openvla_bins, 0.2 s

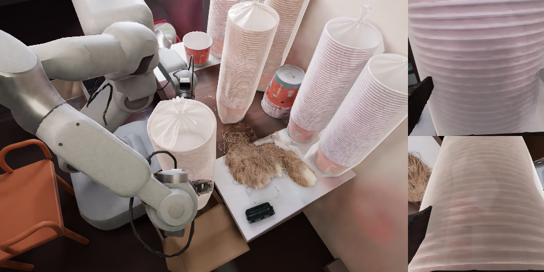R -52 139 732, 0 2 100, -100 -1 0, 100. L -56 39 795, 8 87 -48, -100 6 -5, 100. Camera 919, 2 -56 -83

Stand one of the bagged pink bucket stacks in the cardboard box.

131 140 142 127 126 125 255 130 141 142 128 126 126 255
